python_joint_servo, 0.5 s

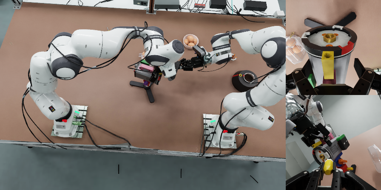R joints -31 23 42 -142 73 100 -127, 317 -183 214, -33 94 1, 81 29 -50, 22. L joints -45 26 -31 -91 21 98 25, 240 -30 239, 7 27 -96, -96 29 1, 88. Camera -302 10 1276, 36 1 -93, 6 -100 1
right.servo_j([-0.549, 0.402, 0.730, -2.480, 1.279, 1.747, -2.210])
right.gripper.move(0.022)
left.servo_j([-0.778, 0.447, -0.538, -1.595, 0.368, 1.715, 0.442])
left.gripper.move(0.088)

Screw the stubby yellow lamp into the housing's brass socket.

right.gripper.move(0.000)
left.servo_j([-0.772, 0.445, -0.535, -1.608, 0.367, 1.745, 0.443])
